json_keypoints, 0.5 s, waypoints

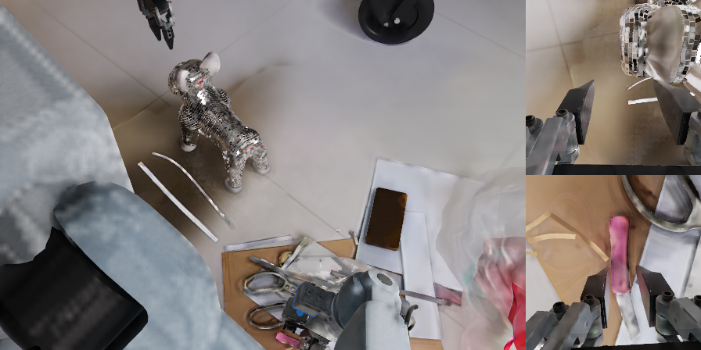R 266 -226 21, -14 27 -95, 88 48 0, 24. L 458 426 249, -1 -17 -98, -5 -98 17, 49. Camera -18 -425 1108, 38 41 -83, 74 -67 0
{"right": {"points": [283.2, -258.0, 135.4, 246.5, -236.6, 21.1, 285.2, -215.3, 21.2]}, "left": {"points": [459.7, 447.1, 366.7, 456.4, 392.5, 254.5, 459.9, 460.4, 242.6]}}

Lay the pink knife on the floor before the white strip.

{"right": {"points": [281.0, -257.5, 128.4, 245.0, -235.8, 14.1, 281.3, -215.7, 14.0]}, "left": {"points": [459.7, 447.2, 366.6, 456.5, 392.3, 254.5, 460.1, 460.6, 242.4]}}
